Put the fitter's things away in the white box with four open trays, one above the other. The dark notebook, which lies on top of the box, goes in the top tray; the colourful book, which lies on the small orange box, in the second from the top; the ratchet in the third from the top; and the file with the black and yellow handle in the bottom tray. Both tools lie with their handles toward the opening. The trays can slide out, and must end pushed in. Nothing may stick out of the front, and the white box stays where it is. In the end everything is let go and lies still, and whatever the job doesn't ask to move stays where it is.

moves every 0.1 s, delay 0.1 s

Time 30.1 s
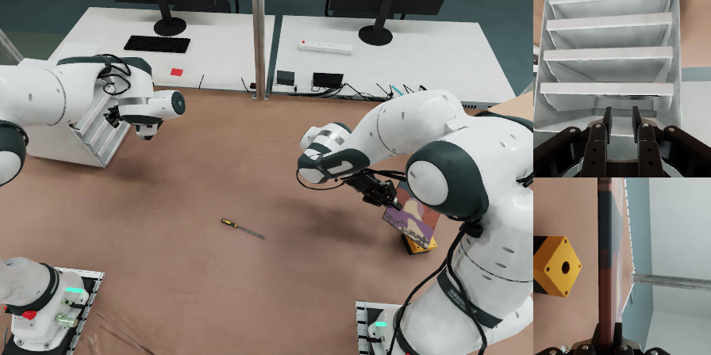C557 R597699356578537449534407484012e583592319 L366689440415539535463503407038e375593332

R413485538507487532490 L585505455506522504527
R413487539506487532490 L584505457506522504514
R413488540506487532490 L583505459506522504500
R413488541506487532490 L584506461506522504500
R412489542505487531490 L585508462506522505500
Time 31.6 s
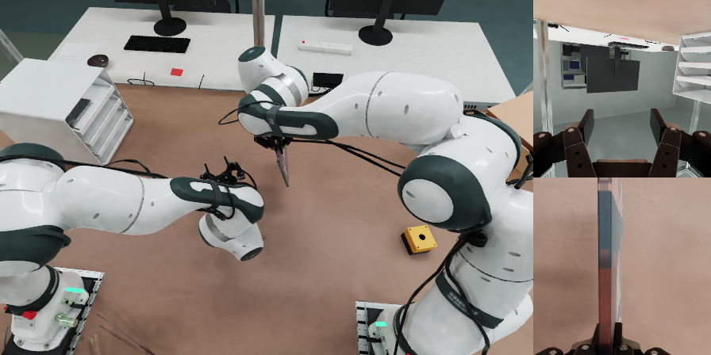C557 R508692404517599497599483503012e575594319 L465700395468508594406506468065e404611308

R441499526501492517490 L587511467505518507500
R452498519501494514490 L572509479504514506500
R460497515500495511490 L558507490503511505500
R471496509499496509490 L539505506501507504500
R477496505499497507490 L525503519500505504500
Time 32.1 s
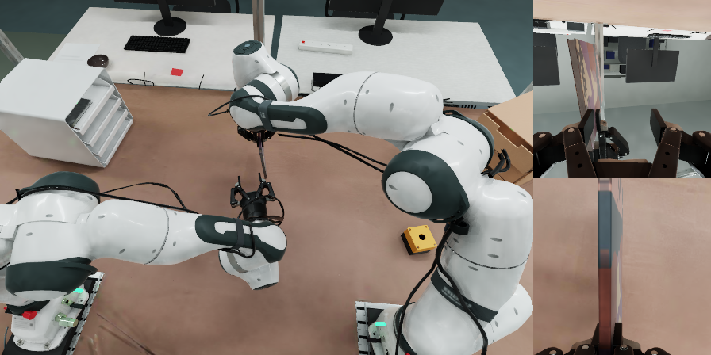C557 R496693411505600501599495509012e573599324 L490703387487499599401503487065e411621304

R482496503499498506490 L515501524499503503500
R484496502499498505490 L510502525497502503500
R485496501499498505490 L508502518496501502500
R485496501499498505490 L509503510496501502500
R487497501499498504490 L510503504496502502500
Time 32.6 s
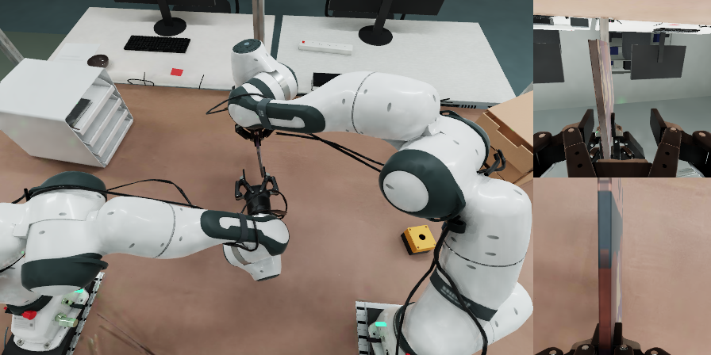C557 R493692411503600500599497510012e572600325 L491702394487497599401502487065e413624306

R491498501499499503490 L510504501496502502500
R495500501 L509504500497502502500
R498501501 L509504500497502502500
L508503501497502501500
L505503501
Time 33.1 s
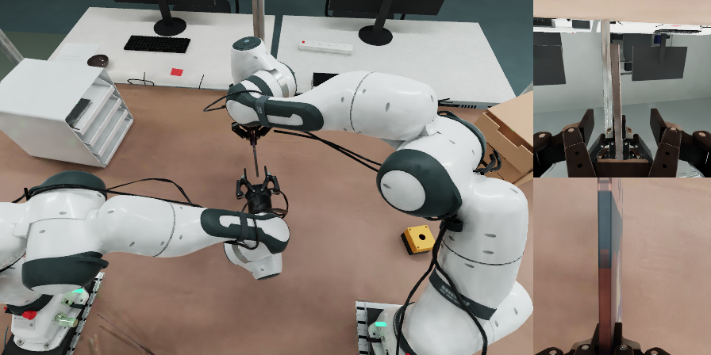C557 R491692412500600499599500511012e572601325 L493703394488499599401500488065e413624306

L502502501
hold
hold
hold
hold
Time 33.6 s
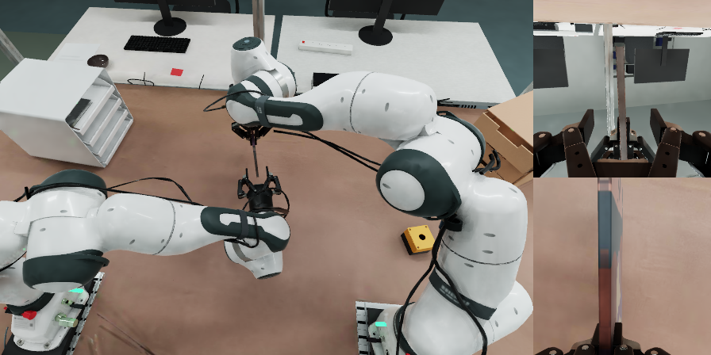C557 R491692412500600499599500511012e572601325 L493703394489500599401500489065e412624307

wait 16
L498500507
L497500515
L496500523
L495501529
L497502527500501500475
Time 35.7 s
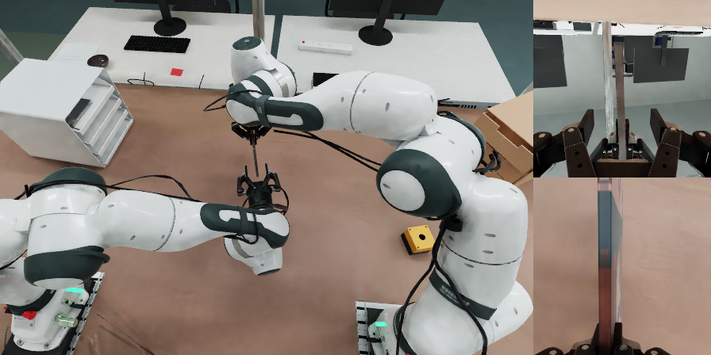C557 R491691412500600500599500511012e572601325 L492703399488500599401500488065e412624309

L499502523499501500475
L501502514499501500460
L503502506500501500460
L504502502500502500460
L505501501500502500472
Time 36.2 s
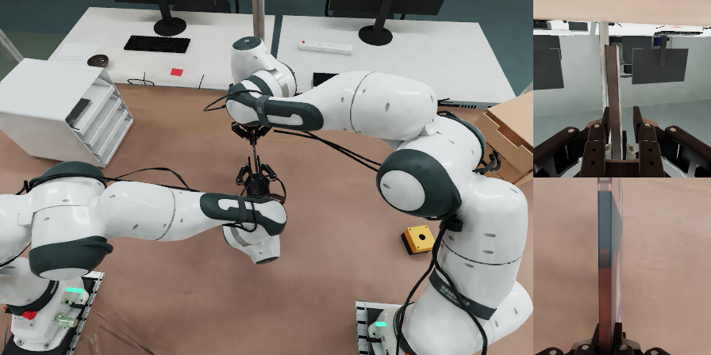C557 R490691411499600499599501511012e572601325 L491703404488500599401500488012e412624311

R504500500 L502502501500500500488
R504500500 L502502501500500500488
R503500500 L501502501500500500488
R503500500 L501501501
R502500500
hold
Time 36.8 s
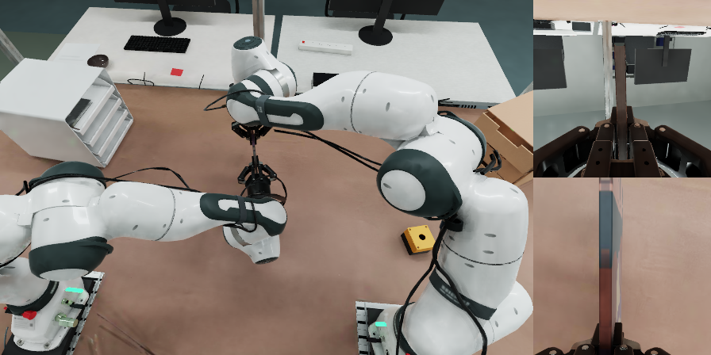C557 R491691412499600499599501511012e572601325 L492703404489500599401500489012e412624311

L499502500
R501501499500499499539 L499502500
R501501499500499499539 L499502500
R500501499500499499539 L499502500
R500500500501500500527
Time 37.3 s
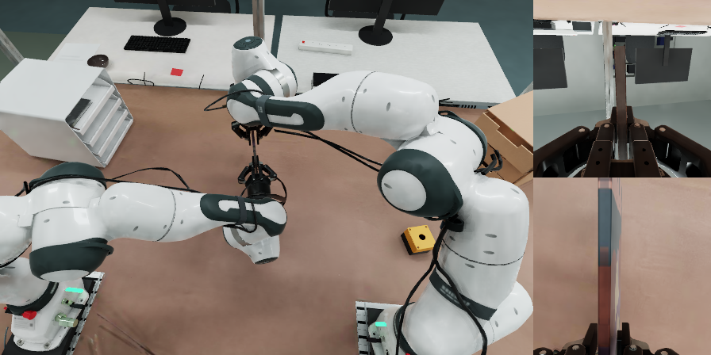C557 R491691411500600499599500511037e572600325 L492703405489500599401499489012e412624311

R499500501501500500513
L501499499
R498500502 L501498499
R498501502
R498501502
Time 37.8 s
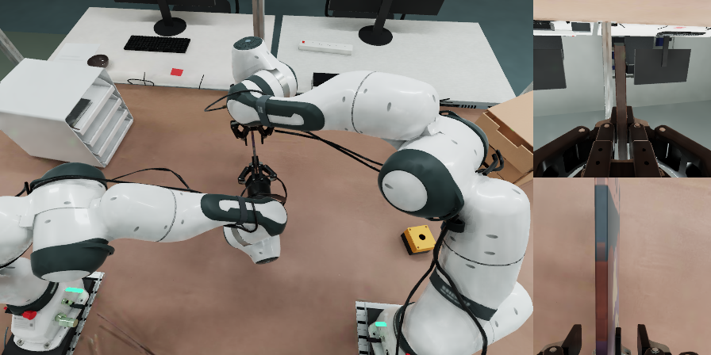C557 R492691411500600499599500511051e572600325 L492703404489500599401500489012e412625311

R498501502
R498501502
R498501502
R498501501
R498492501
R499483501
R502467500
R507453500
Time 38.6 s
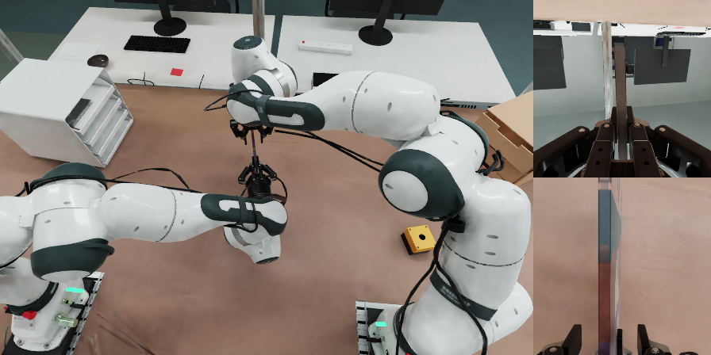C557 R491689412499600501599501511051e573599324 L492703404489500599401500489012e412625311

R530462495499505499500 L492500503503498497490
R551476491498508500500 L485500506505496494490
R574497487497512500500 L471500513511491487490
R589513483496514501500 L460501518515487481490
R594520481497515502500 L449502523520484475490
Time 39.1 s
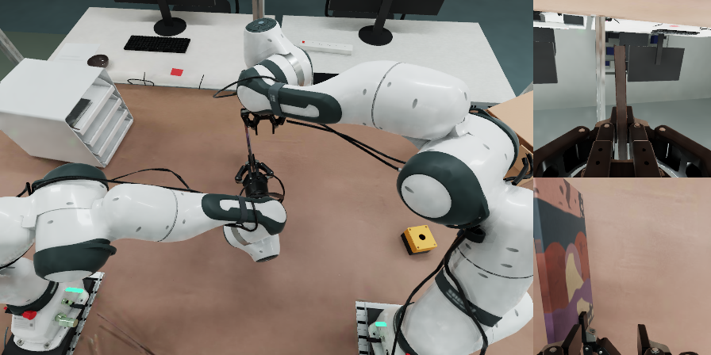C557 R507681412502600502600498503051e579592317 L485703407481495598402510481012e413628312

R594522478498515502500 L443502527524482471490
R592521476499515503500 L440502529526480468490
R589519476499514503500 L439503531526479467490
R588517477499514503500 L440504533526479467490
R587516478499514503500 L439503534526479467490
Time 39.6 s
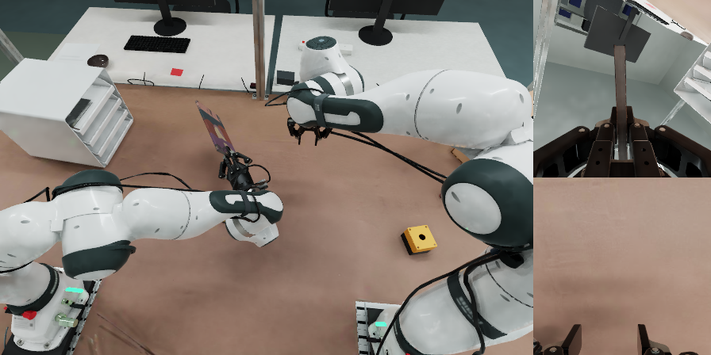C557 R543691407503600500599497485051e589583305 L461703417451479585421552467012e416638316

R585516480500515504500 L438503534527479467490
R583517482500515504500 L438503533527479467490
R583517482500514504500 L437504532527478467490
R582517483500514504500 L437504532527478468490
R581516485500514505500 L437504532527478468490
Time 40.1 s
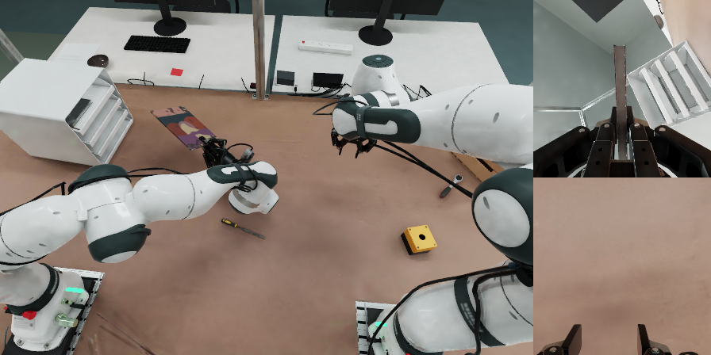C557 R577699402504600499594496467051e596580296 L436704429422482560459587473012e414647328

R581516486501515505500 L436504533526478469490
R578515487501514504500 L438504531523479474490
R574514488501514504500 L439503530520481479490
R565512490501512504500 L442503527516483485490
R557510492501511504500 L445503525512484489490
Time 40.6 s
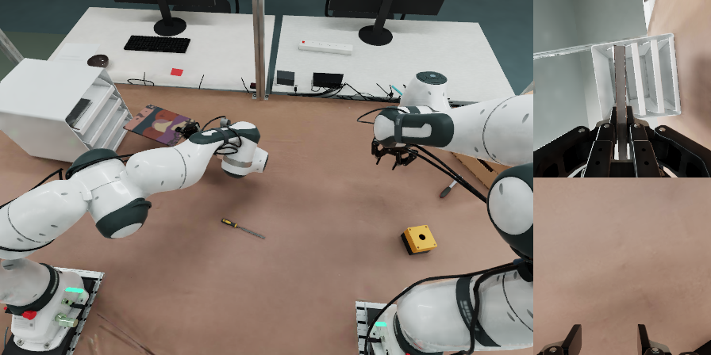C557 R609707396503600499587497451051e601579294 L413705440406498535494599492012e409650341

R546508495502509504500 L451503522509487493490
R538507498502508503500 L457503520506489496490
R527506501501506503500 L466503516505491498490
R520505502501505503500 L474503512504493499490
R511504504501503503500 L484503508504496500490
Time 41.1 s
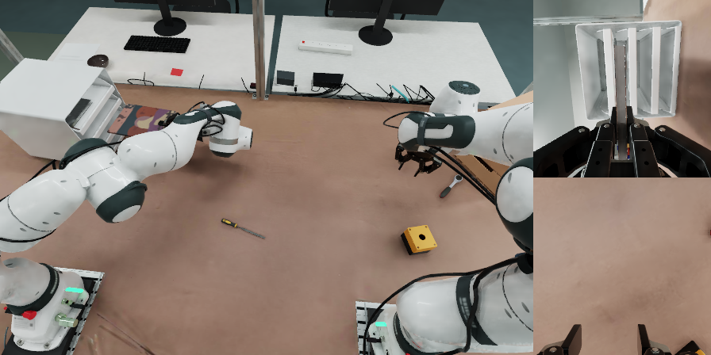C557 R624709393503600499583497444051e603579294 L398706447402502522502600496012e404650348

R506503506501502503500 L491502504503497500490
R503503506500501503500 L494500502503498500490
R502503507500501503500 L495499501503498500490
R502503507500501503500 L494499501503498501490
R502503507500501503500 L494499501503498501490
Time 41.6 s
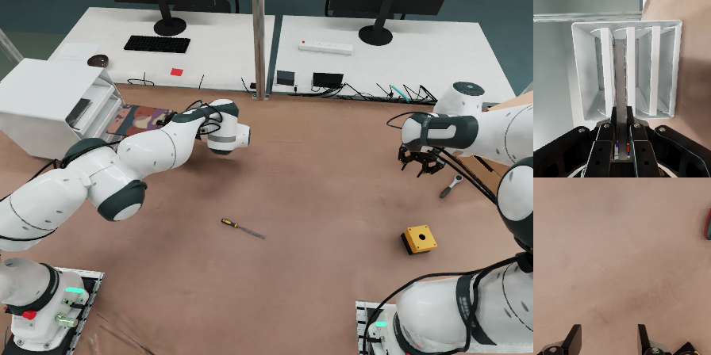C557 R625709393503600500582498443051e604579294 L397707448402502521502600497012e403652350

R502502507500501503500 L494500501
R502501507 L495500502
R502500506 L497500502
R500500503 L499499501
L500499501
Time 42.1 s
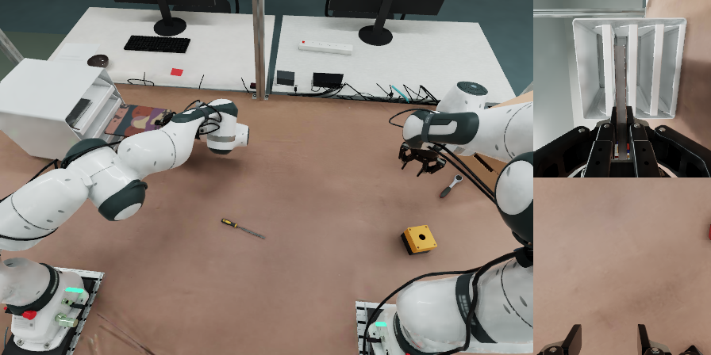C557 R626710395500600500582500442051e604580296 L396707448402501519501600499012e403653350

R498499499
R498498498
R498498498
R498498498
R498498498
R498498498
R498498498
R498498498
R498498498
R499498499
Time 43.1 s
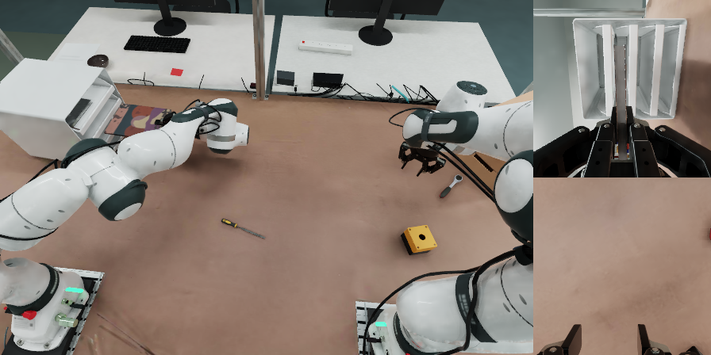C557 R626710395500600499582500442051e604580297 L396707448402502519501600500012e403653351

R499498499
R499498499
R499498499
R499499499
R508501498501501500500 L494499500500502500490
R517504497501503500500 L487499501
R537510494500506500500 L479499502500504500490
R555515492500508500500 L474498504500505500490
R575522490500511500500 L469495505499504499490
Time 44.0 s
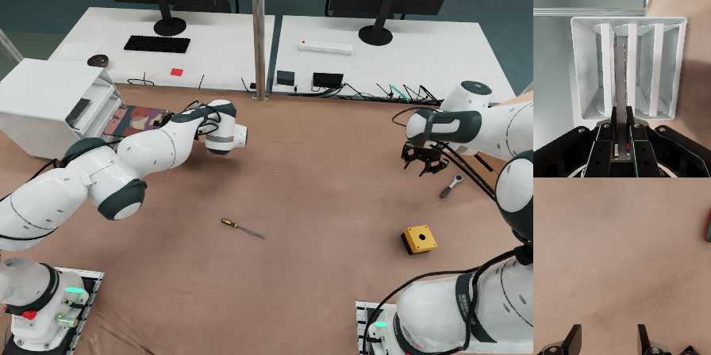C557 R632710393499600500579500439051e606580297 L393708449402501520501600500012e402650351

R587528491500512499500 L466493505499504499490
R589534495501512499500 L459494507499503498490
R586537499501512499500 L453495508499503498490
R570543504500510499500 L448497509499503497490
R557547507500507498500 L445498509499503497490
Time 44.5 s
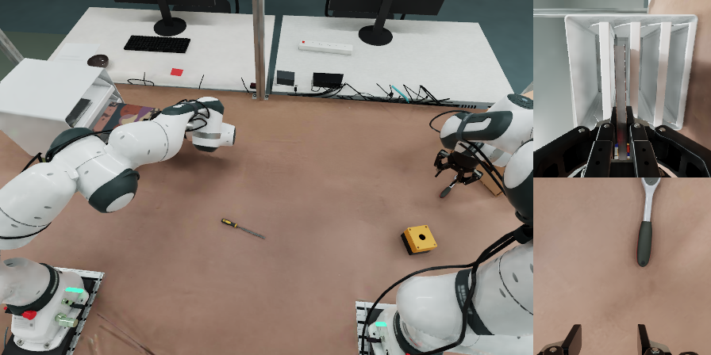C557 R660717388498600500569501428051e612583303 L379707452402501521501600500012e400641351

R540548511500504498500 L445499508499503497490
R529548512500502498500 L446499507499503497490
R521541510 L448499506499503496490
R517535509 L450500506499503496490
R514524507 L457501504499503496490
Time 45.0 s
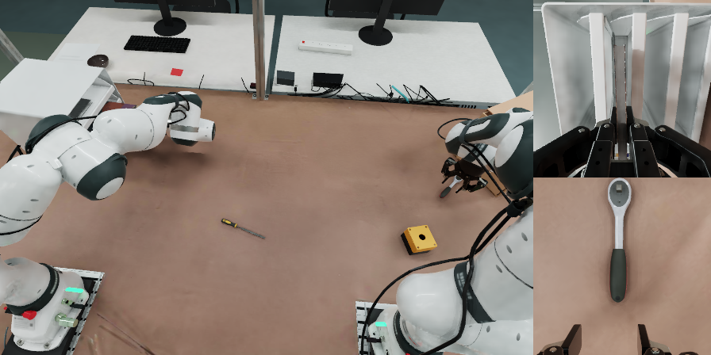C557 R669730390498600499567501425051e617588313 L360708456402502520502600500012e394633354

R512516505 L463502503499503496490
R511511504 L470504502499504496490
R510509504 L474506502499504496490
R510510503 L478506502499504496490
R509510503 L480506502499504496490
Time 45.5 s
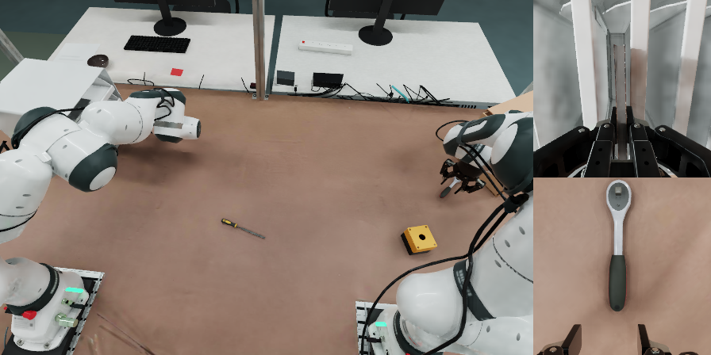C557 R670731390499600500567500425051e618590316 L348710458402504520504600499012e391629356

R508510502 L486504501500503496490
R505509502 L492501500500503496490
R503506502 L496501499500503496490
R500502502 L498500499500504497490
L499501499500504497490
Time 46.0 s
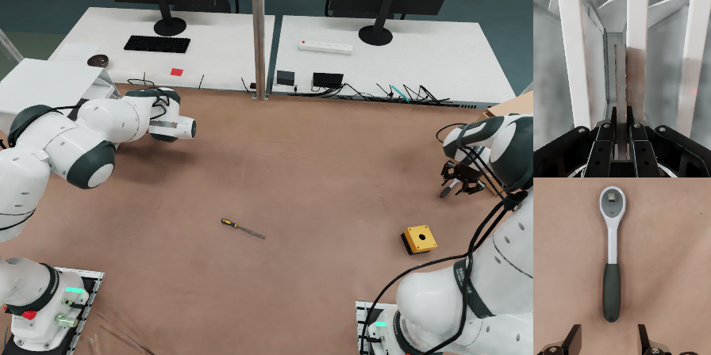C557 R672735391500600500566500425051e619591317 L345711458402505520505600498012e389628356

R499497500 L499501499500503497490
R499497499 L499500497500503497490
R499497498 L499500497
R499498498 L500501497
R499498498 L501501497
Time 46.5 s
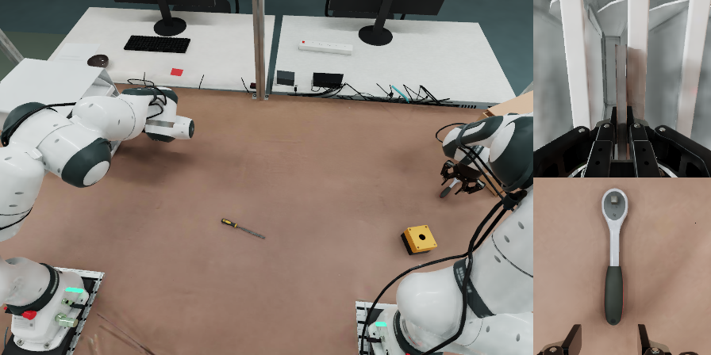C557 R672735391500600500567500425051e619592318 L344710458403508523508600498012e389626356

R499498498 L501502498
R499498498 L501502500
R499498498 L501502500
R499498498
R499498498
R499498498
R499498498
R499498498
R499499498
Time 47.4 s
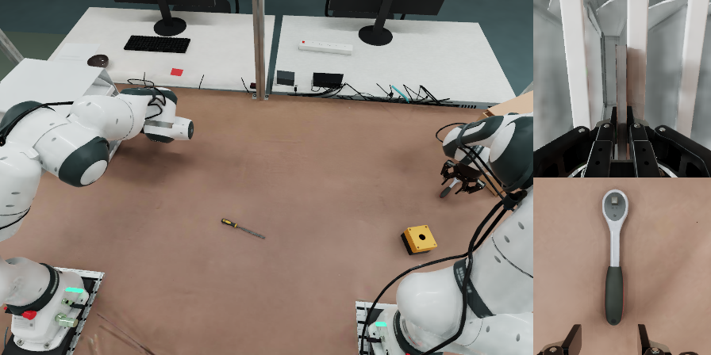C557 R672734392500600500567500425051e619592318 L344710458403508524508600498012e388624355

R499499497
R499500497
R499500498
hold
hold
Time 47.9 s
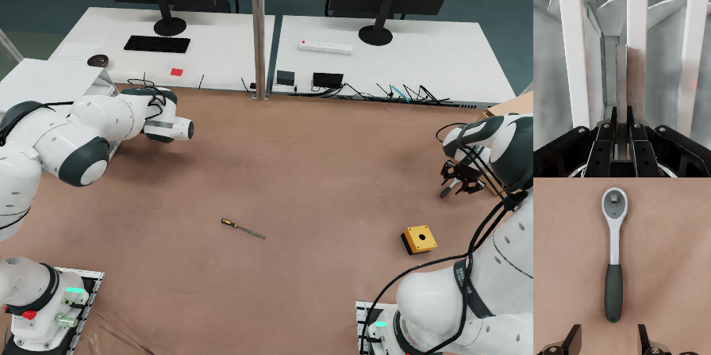C557 R672734391500600500566500425051e619591317 L344711458403508524508600498012e388624355

hold
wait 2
L500500501500499500528
L500500501500499500528
L500500501500499500528
L500500500500499500518
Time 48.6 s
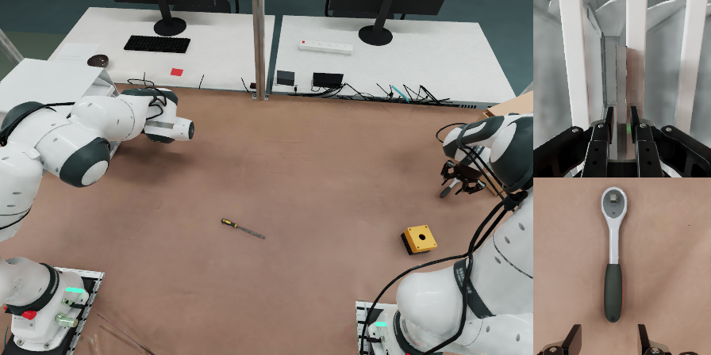C557 R672734391500600500566500425051e619591317 L345711458403508524507600499034e389625355

L499500499499499500506
L498500498
L498500498
L498500499
hold
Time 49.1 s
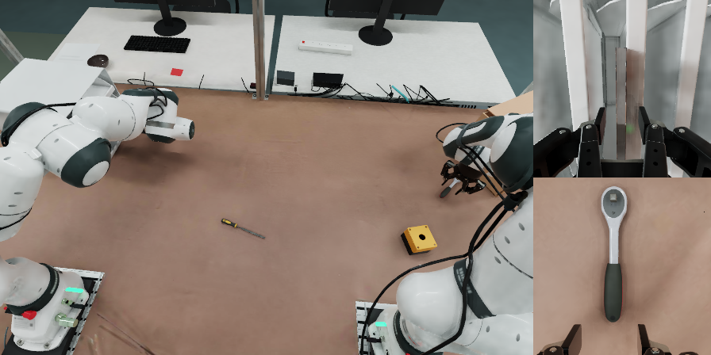C557 R672734391500600500566500425051e619591317 L345711458403507523507600499040e389626356

hold
hold
hold
L511497498
L521496497499499499500
L534494495499498499500
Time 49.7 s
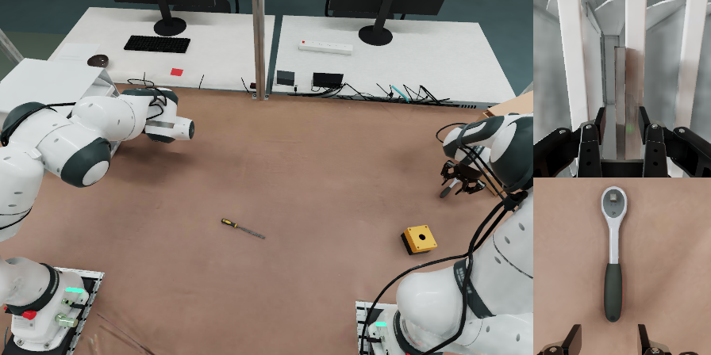C557 R672734391500600500566500425051e619591317 L346711458403508522508600498040e389626355

L542493494500498500500
L539493495
L532496497500499501500
L519499499500499502460
L508501501500499502460
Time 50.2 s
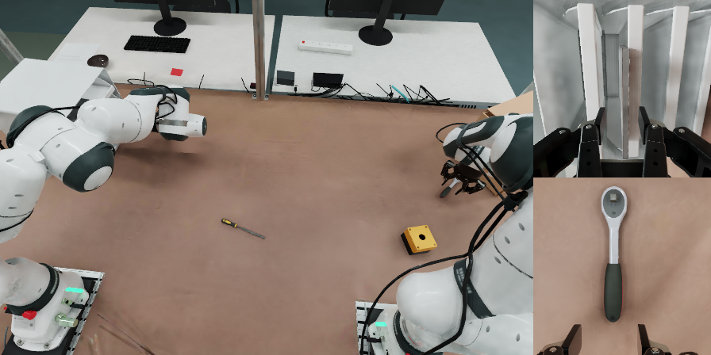C557 R672734391500600500566500425051e619591317 L359708455403510520510600497039e391627354

L502501502500499502461
L500501502500500501477
L500500502501500501493
hold
hold
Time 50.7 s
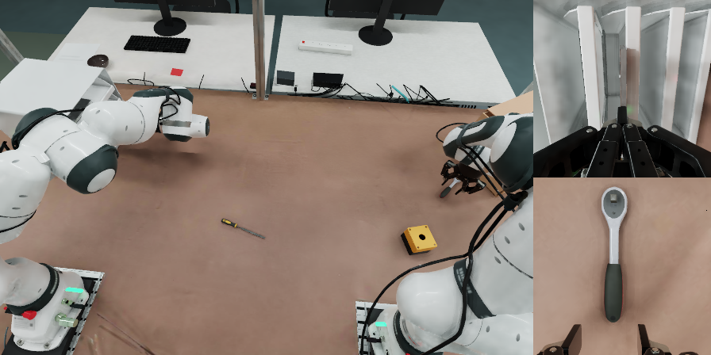C557 R672734391500600500566500425051e619591317 L359709455402509520509600497000e392629354

hold
hold
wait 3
L493500501
L486500503
L478501504
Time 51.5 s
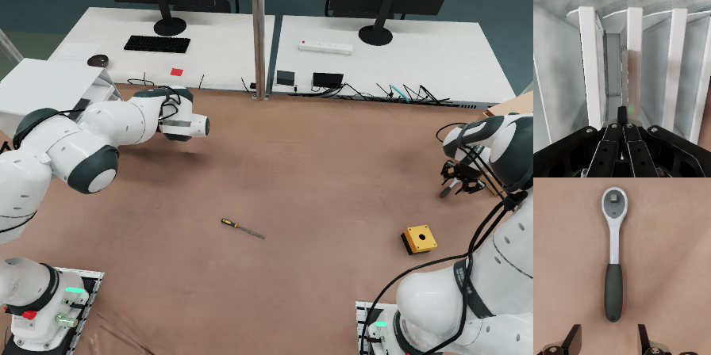C557 R672734391500600500566500425051e619591317 L358708456402508519508600498000e392629355

L473502505
L471504505
L471505505
L472504505499503499500
L473503505499504499500
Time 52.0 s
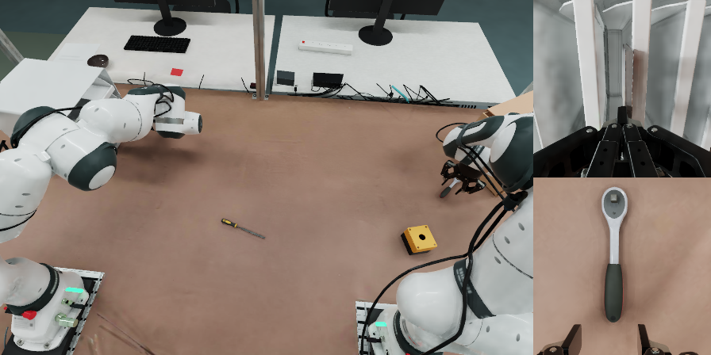C557 R672734391500600500566500425051e619591317 L349709458402508516507600498000e390629356

L475502504500504499500
L476501504500504499500
L480501503500505499500
L483500503500505499500
L485499502500505499500
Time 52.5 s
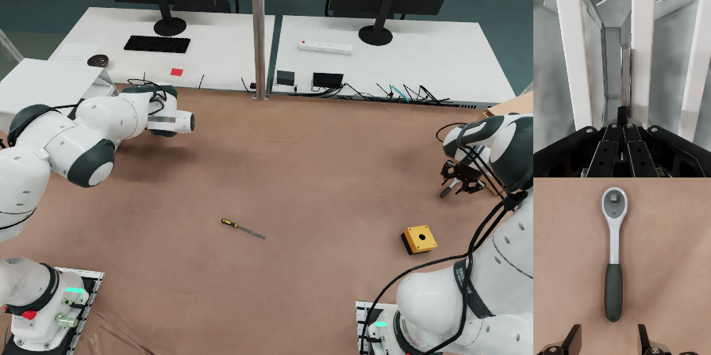C557 R672734391500600500566500425051e619591317 L342710459401508515507600498000e388629358

L486499502501505499500
L489499501501505499500
L491499500501505498500
L493499500500505498500
L494499499500505498500
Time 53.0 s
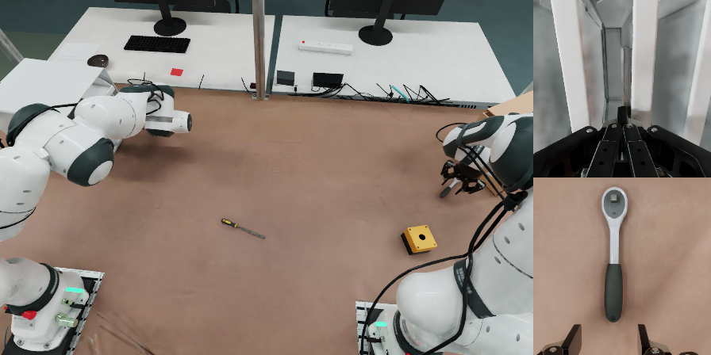C557 R672734391500600500566500425051e619591317 L340710460402507516507600498000e388629358

L494499499500505498500
L494499499500505498500
L494499497500503499500
L495500494
L496502493
L498504495
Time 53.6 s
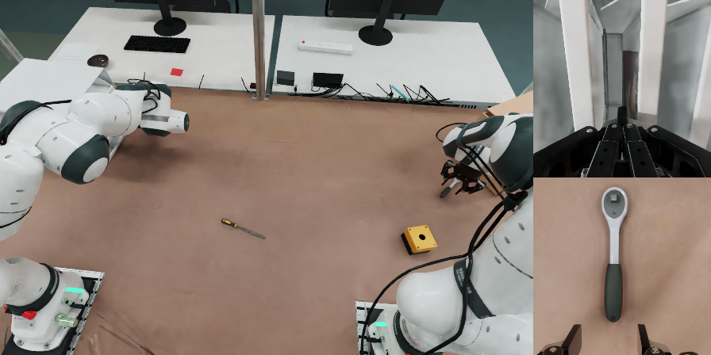C557 R672734391500600500566500425051e619591317 L339708461402509520508600499000e387626357

L500505497
L501504500
L501502501
hold
hold
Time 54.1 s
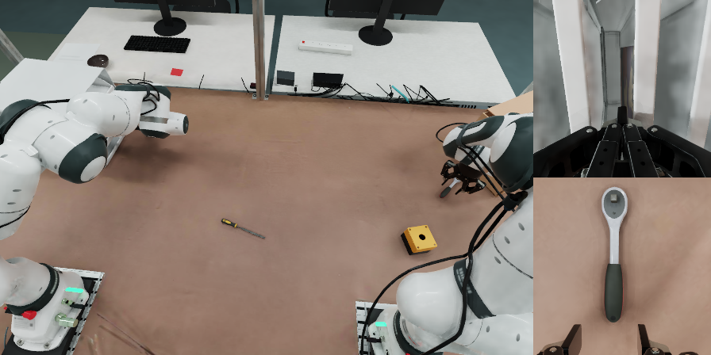C557 R672734391500600500566500425051e619591317 L338709459402509520509600498000e386625357

hold
hold
hold
hold
hold
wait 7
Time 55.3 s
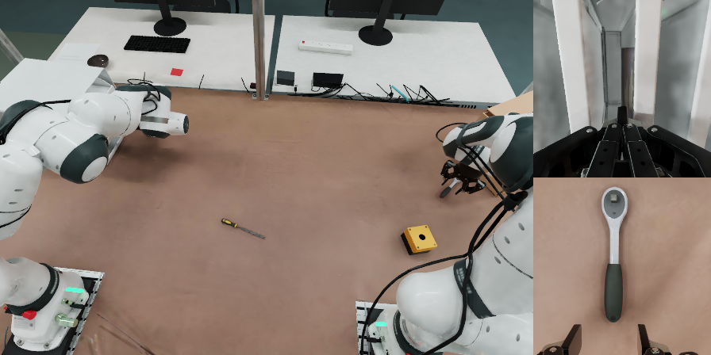C557 R672734391500600500566500425051e619591317 L338709460402508519507600498000e386626358

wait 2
R506504505 L501498500
R511508510 L502496499
R519513516 L504495499
R525518521 L506493498
R524521520 L516492495
